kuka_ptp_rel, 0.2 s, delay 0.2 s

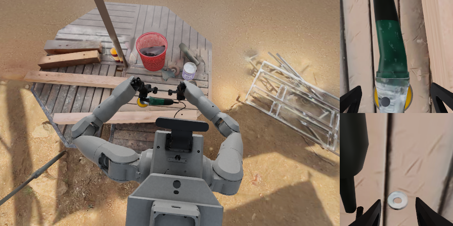R joints -42 -22 63 74 30 -37 76, 590 -4 13, -2 11 -99, 99 11 -1, 42. L joints 28 54 -41 -104 -9 31 78, 511 226 147, -1 -35 -94, -100 1 1, 84. Camera -2 31 1299, 33 2 -94, 11 -99 2

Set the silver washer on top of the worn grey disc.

R: PTP_REL {A1 0.81, A2 0.54, A3 -1.10, A4 -0.49, A5 1.28, A6 0.54, A7 0.29}
R: GRIP(42.6)
L: GRIP(84.9)
